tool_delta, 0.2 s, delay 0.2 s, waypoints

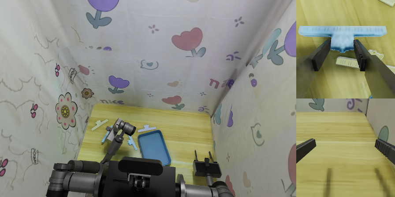R 404 1237 359, 7 41 91, 100 1 -8, 92. L -257 1255 496, -38 91 16, 40 0 92, 35. Camera 1310, 2 84 55, 100 -2 0

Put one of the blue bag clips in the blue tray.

R500500500500500500500 L435523448472501560465
